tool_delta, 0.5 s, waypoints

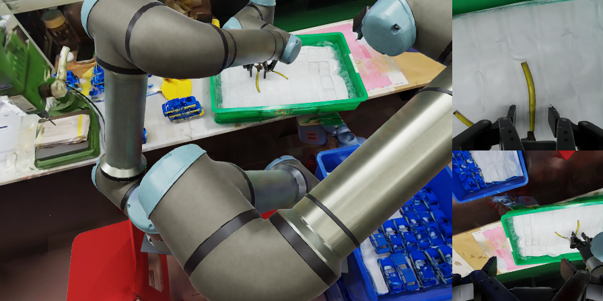R 324 444 536, 6 88 48, -99 1 12, 88. L 79 803 787, -1 100 0, -99 -1 14, 47. Camera 873, -5 87 49, 100 5 0

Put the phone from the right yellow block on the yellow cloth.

L494510467500487491540
